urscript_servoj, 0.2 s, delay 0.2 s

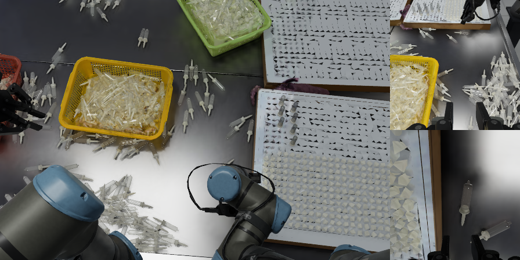R joints -29 -86 -137 -46 65 238, 392 -99 93, 37 -17 -91, 0 98 -19, 27. L joints -38 -95 -90 -123 63 150, 420 422 319, 0 -72 -69, -100 0 1, 29. Camera -24 -5 1273, 43 3 -90, 8 -100 0
servoj([-0.5076, -1.4976, -2.3839, -0.8052, 1.1269, 4.1585]) # right
rq_move(176) # right
servoj([-0.6713, -1.6494, -1.5631, -2.1528, 1.1056, 2.6202]) # left
rq_move(170) # left

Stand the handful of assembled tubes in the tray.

servoj([-0.4309, -1.4810, -2.4662, -0.7213, 1.0808, 4.3248]) # right
rq_move(178) # right
rq_move(168) # left
